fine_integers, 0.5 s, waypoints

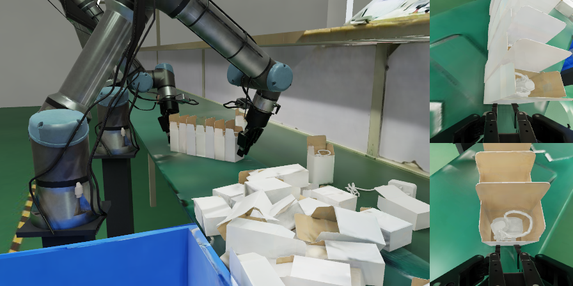R 462 139 34, -31 24 -92, 62 79 0, 26. L 216 333 34, 11 -50 -86, -58 -74 35, 26. Camera 274 -1121 364, 7 97 -23, 100 -7 0
46183,13942,3407,-8986,-26073,-1785,2599,21630,33299,3429,25401,-7739,3602,2627

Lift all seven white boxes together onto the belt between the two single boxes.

45613,14384,3407,-8968,-26065,-1794,2614,22199,32857,3429,25454,-7716,3604,2649
